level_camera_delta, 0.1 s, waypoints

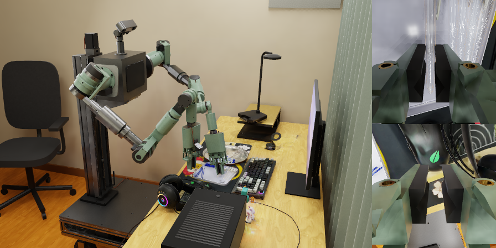R 25 731 1456, 1 100 0, -64 0 -77, 12. L 172 830 1583, 18 95 -25, 84 -28 -46, 8. Camera 859, 0 34 94, 100 0 0

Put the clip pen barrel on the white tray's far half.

R500500500500501500501 L501498500500500500516
